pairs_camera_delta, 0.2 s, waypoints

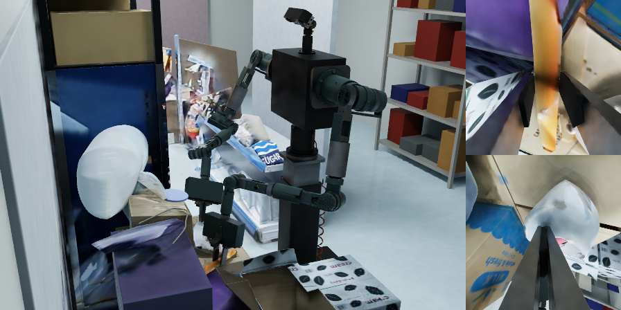R -123 251 1954, -5 93 -35, 90 20 39, 0. L -49 373 1762, -14 97 18, -78 -22 59, 28. Camera 977, 0 -94 -34

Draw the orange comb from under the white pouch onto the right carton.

R: position x=+1 y=+2 z=+2 rotation rx=-0.4 ry=-0.1 rz=+0.1 | L: position x=+13 y=-22 z=-14 rotation rx=-0.1 ry=+0.0 rz=-0.4 grip=-28
